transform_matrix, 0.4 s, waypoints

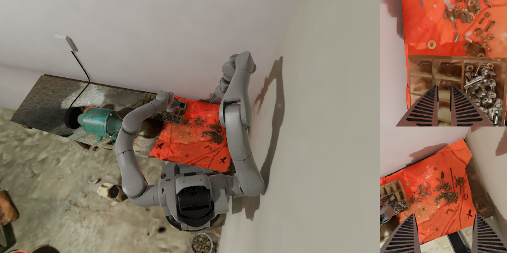R 484 -213 357, 1 6 -100, -67 -74 -5, 119. L 685 54 52, 31 -13 -94, -88 34 -34, 26. Camera -183 12 1418, 47 -3 -88, -10 -99 -2
right matrix: 0.746 -0.666 0.011 0.484 -0.665 -0.744 0.058 -0.213 -0.030 -0.051 -0.998 0.357; gripper: 0.119
left matrix: -0.363 -0.877 0.314 0.685 -0.932 0.341 -0.125 0.054 0.003 -0.338 -0.941 0.052; gripper: 0.026

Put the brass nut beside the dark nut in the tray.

left matrix: -0.385 -0.878 0.285 0.663 -0.923 0.366 -0.122 0.049 0.003 -0.310 -0.951 0.105; gripper: 0.025
